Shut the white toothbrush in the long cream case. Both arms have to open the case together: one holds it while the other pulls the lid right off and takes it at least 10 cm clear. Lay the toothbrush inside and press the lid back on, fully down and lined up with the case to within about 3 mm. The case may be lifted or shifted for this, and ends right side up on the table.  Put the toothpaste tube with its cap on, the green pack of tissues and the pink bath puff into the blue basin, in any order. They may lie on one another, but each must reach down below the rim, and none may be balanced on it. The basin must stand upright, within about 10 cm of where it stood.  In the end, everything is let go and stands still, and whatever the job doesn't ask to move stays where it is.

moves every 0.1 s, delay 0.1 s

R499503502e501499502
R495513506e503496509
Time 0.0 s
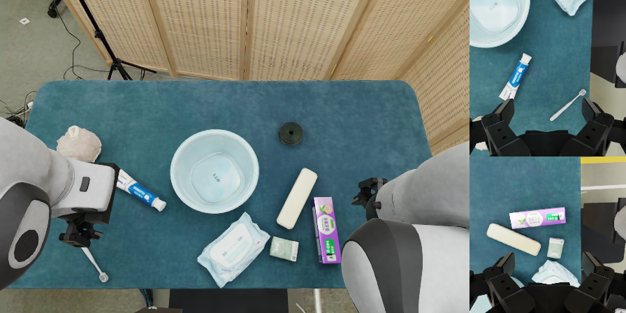C568 R561640275499600498493498400085e555555158 L433642282499600497497497400085e430555165

R489528511500502500500e505492519
R481548515500503499500e508487532
R472566515499505499500e509483545
R466580512498506499500e509481556
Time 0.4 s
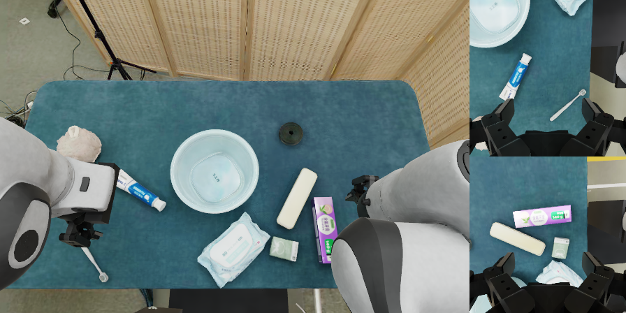C568 R558647278499600500492500400085e556553162 L433642282499600497497497400085e430555165

R462588506498506499500e506481565
R461592499498507499500e502484571
R461592490498507499500e497487573
R463587482498507499500e493492573
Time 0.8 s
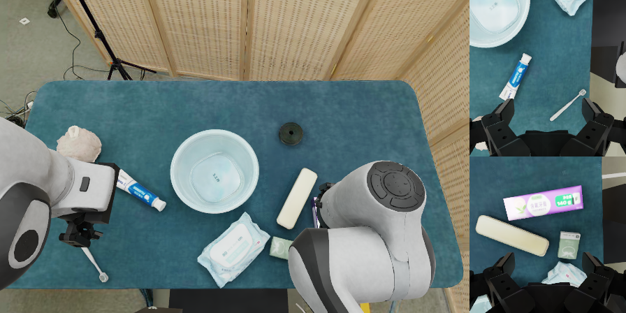C568 R548670281499600501487501401085e558549178 L433642282499600497497497400085e430555165

R467580475499507499500e489496570
R471570472499506499500e487500563
R477559471499506500500e486502555
R483546474499505500500e487504545
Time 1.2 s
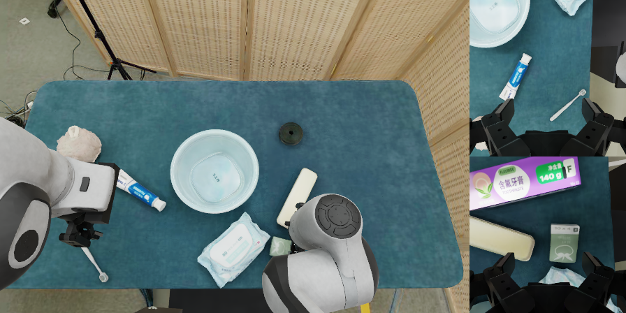C568 R538693274500600500481500402085e556547196 L433642282499600497497497400085e430555165

R489532481499504500500e490504532
R493519488e493503520
R495510494
R497505497
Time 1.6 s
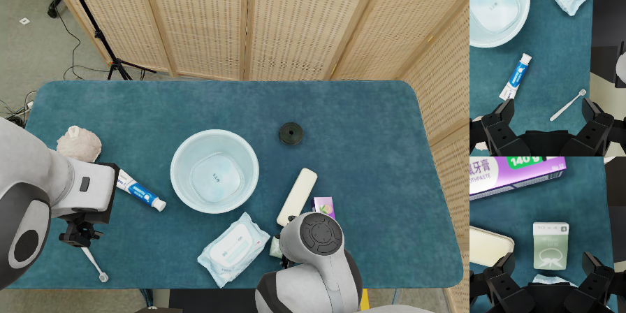C568 R535702269500600500479500402085e553548205 L433642282499600497497497400085e430555165

R497503497
R497503497
R497503497
R497503497
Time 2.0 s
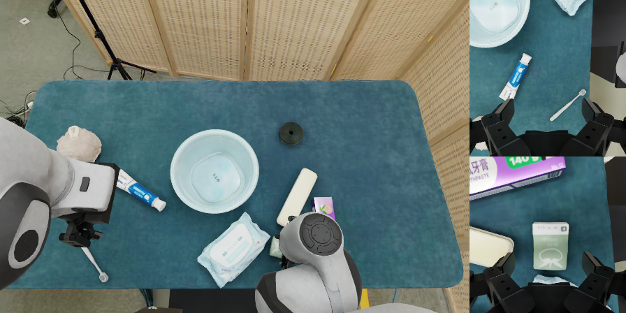C568 R535702269500600500478500402085e553548205 L433642282499600497497497400085e430555165

R498503497
R499502497
R499501498
R500500499
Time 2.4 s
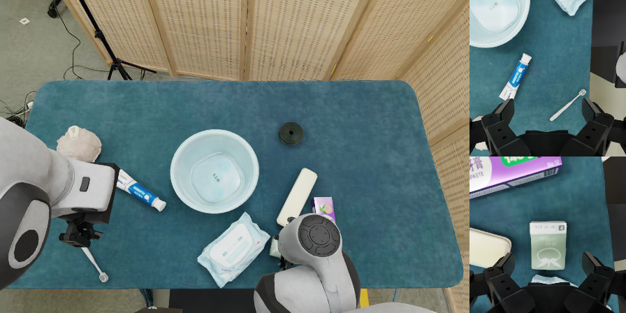C568 R535703268500600500477499403085e553548206 L433642282499600497497497400085e430555165

hold
hold
R501510501501500500483
R503520501500500500483
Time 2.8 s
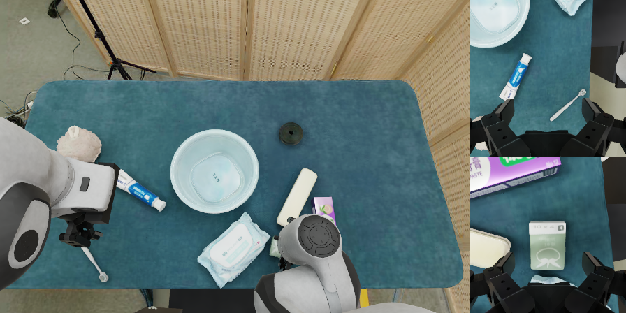C568 R534703268500600500477500403083e552548207 L433642282499600497497497400085e430555165

R503527500500500500487
R504531499499500499495
R503524500
R502516501
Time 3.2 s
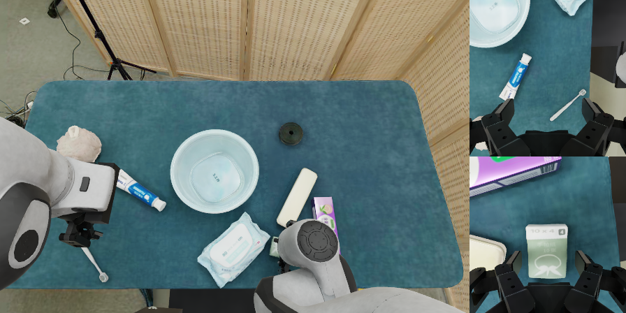C568 R535709267500600501476501403068e550550214 L433642282499600497497497400085e430555165

R501508504
R500502506
R500500506500499500460
R501500506500499500460
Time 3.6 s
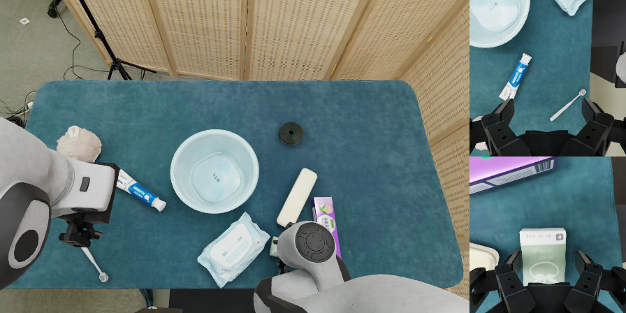C568 R535712267500600500476500403066e549551219 L433642282499600497497497400085e430555165

R501500504500499500460
R502501502499499500460
R502502501499499500460
R503503500499499499460
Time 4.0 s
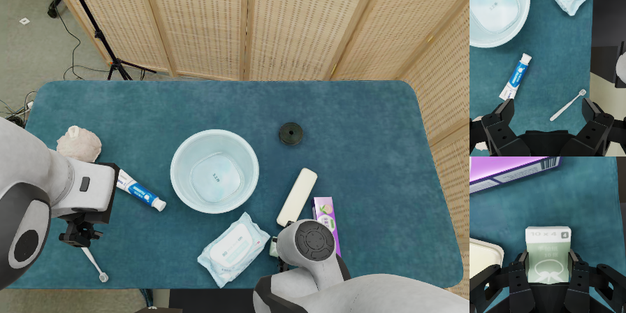C568 R535711268500600501476501403046e549551218 L433642282499600497497497400085e430555165

R503491500499499499460
R503479500499499500460
R502468499
R501458499
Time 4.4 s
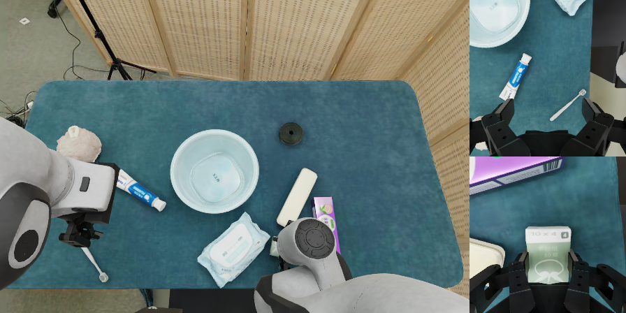C568 R535710268500600500477500403046e550550217 L433642282499600497497497400085e430555165

R501463498
R501473496
R502484494
R503492491
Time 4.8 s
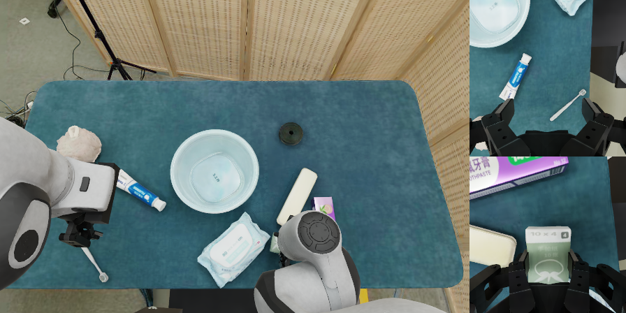C568 R534702270500600501477501403046e553548207 L433642282499600497497497400085e430555165

R503495491
R503495492
R503495494
R502495496
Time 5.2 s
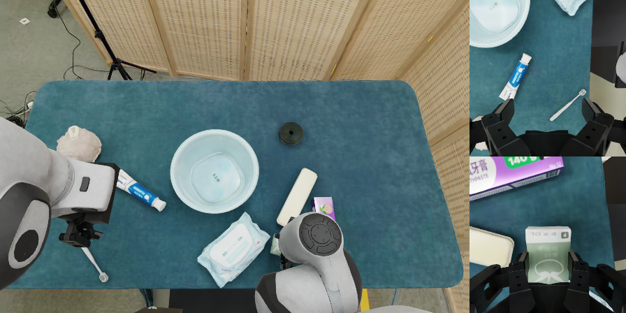C568 R535701269500600500477500403046e553548204 L433642282499600497497497400085e430555165

R501497498
hold
hold
hold
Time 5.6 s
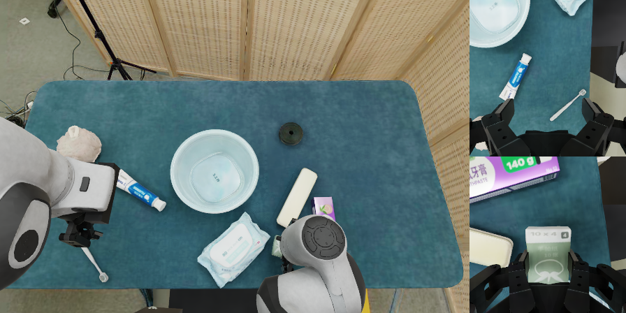C568 R535700268500600500477500403046e554547201 L433642282499600497497497400085e430555165

hold
hold
hold
hold
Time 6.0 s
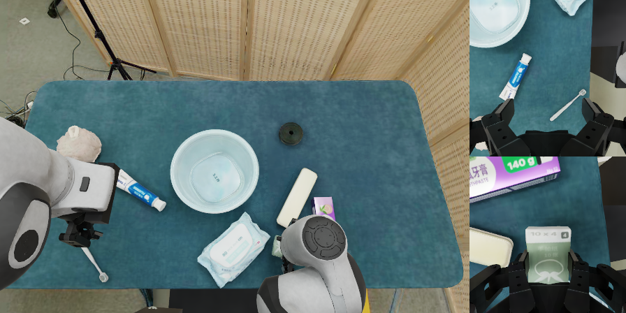C568 R535700268500600500478500403046e554547201 L433642282499600497497497400085e430555165

hold
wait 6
R499500502
R500499502
hold
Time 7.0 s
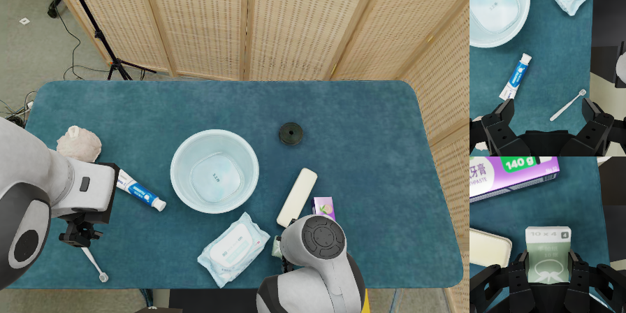C568 R535700268500600500477500403046e554547202 L433642282499600497497497400085e430555165

hold
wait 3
R492484509
R484467517
R472456529
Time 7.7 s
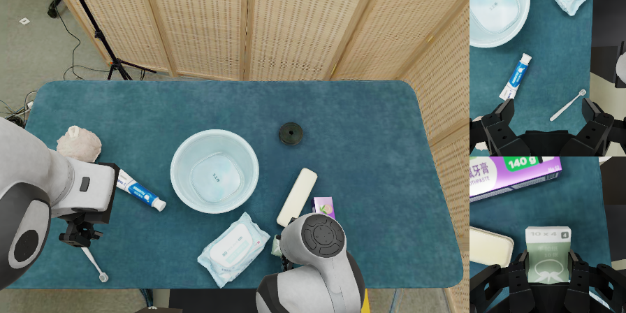C568 R535699269500600500478500403046e554547201 L433642282499600497497497400085e430555165

R463450537
R461457537501503499490
R462467534500505499490
R470480524499506499490
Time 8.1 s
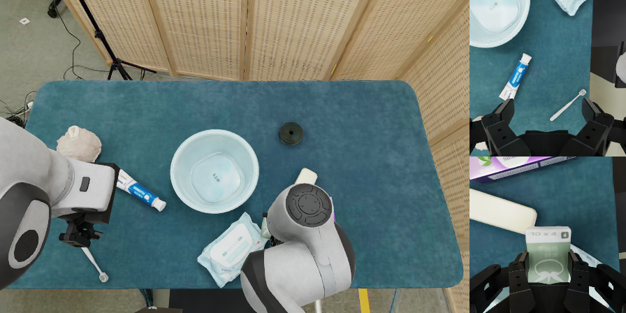C568 R525686280499600501479501402046e555547198 L433642282499600497497497400085e430555165

R472491524499508499490
R471498526498510498490
R468502530498512498490
R465504533498513498490
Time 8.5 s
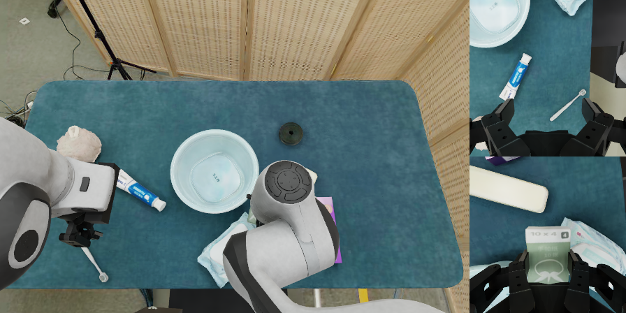C568 R517682288498600501474501403046e552547201 L433642282499600497497497400085e430555165

R465505535498513498490
R465505536498513498490
R466505536499513498490
R466504537499513498490
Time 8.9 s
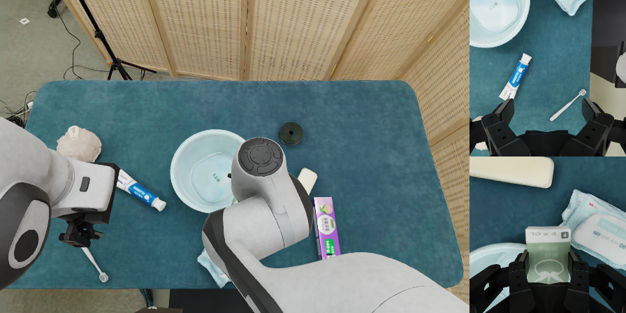C568 R507682297498600501464500407046e548549212 L433642282499600497497497400085e430555165

R467505536499513498490
R468506537499512497490
R470511535499511497490
R472516533500509497490
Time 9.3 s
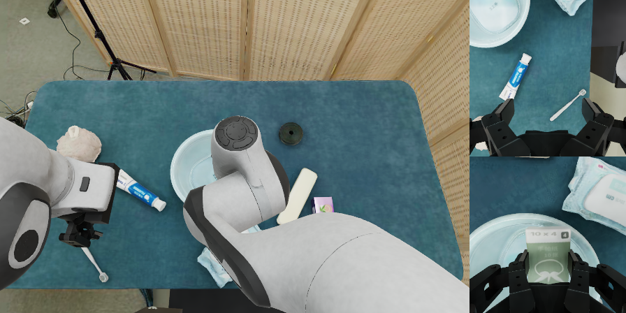C568 R497683307497600500454499411046e543553222 L433642282499600497497497400085e430555165

R475525530500507497490
R478532527500505497490
R479537526500504497490
R481538526501503497490
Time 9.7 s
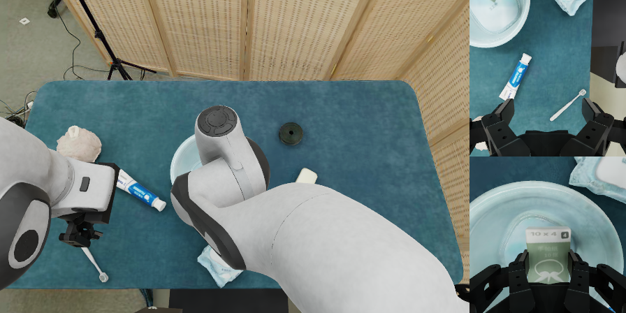C568 R490690314498600499450498413046e538558231 L433642282499600497497497400085e430555165

R485528522502503498490
R488526519502503498490
R491522516503503498490
R493520515503502498490
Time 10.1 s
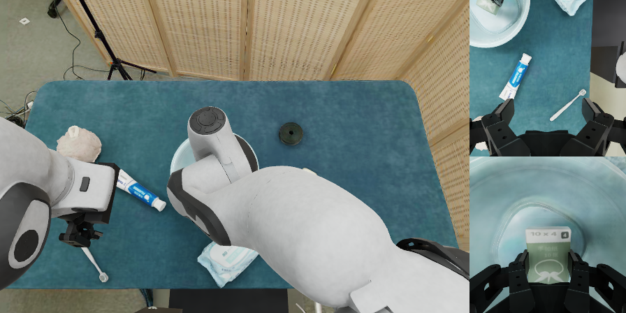C568 R485700318499600497450497414046e533565240 L433642282499600497497497400085e430555165

R495518512503502498490
R497516510503502498490
R498513509503503499490
R499511508503503499490
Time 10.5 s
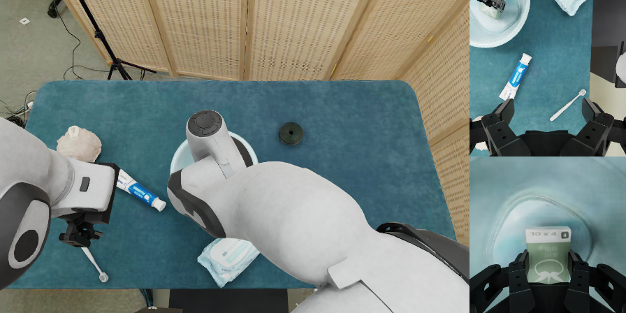C568 R484706320499600497450497413046e531569243 L433642282499600497497497400085e430555165

R499507508503502499490
R499506507503502499490
R499506507503502499490
R499507507503502498490
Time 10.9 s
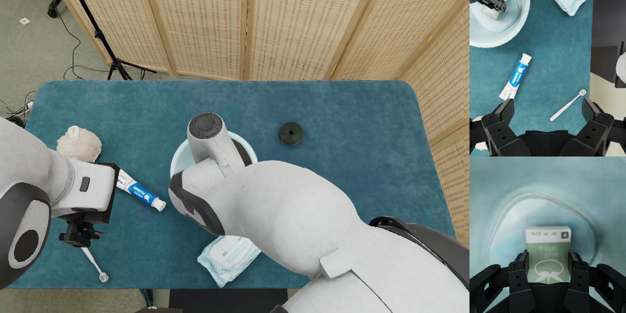C568 R484709320499600497450497414046e531570245 L433642282499600497497497400085e430555165

R499505507503502498490
R499503507503502498525
R499502507503502499525
R500502506503503499525
